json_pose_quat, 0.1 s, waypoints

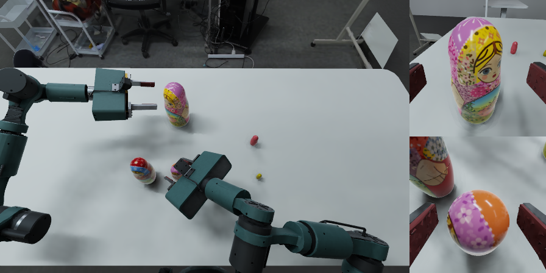R 526 74 68, 47 58 -67, 78 -63 0, 61. L 724 154 149, 19 -95 -26, -98 -20 1, 77. Base. Head 0 62. Camera 352 0 589, 47 0 -88, 0 -100 0
{"right": {"position": [0.526, 0.074, 0.068], "rotation": [0.176, -0.824, -0.393, -0.368], "gripper": 0.061}, "left": {"position": [0.724, 0.154, 0.149], "rotation": [0.389, 0.615, -0.501, 0.469], "gripper": 0.077}, "base": [0.000, 0.000, 0.000], "head": [0.000, 1.081]}

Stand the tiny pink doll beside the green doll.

{"right": {"rotation": [0.176, -0.824, -0.396, -0.365], "gripper": 0.060}, "left": {"position": [0.724, 0.153, 0.149], "rotation": [0.389, 0.614, -0.502, 0.469], "gripper": 0.076}, "base": [0.000, 0.000, -0.001], "head": [0.000, 1.079]}
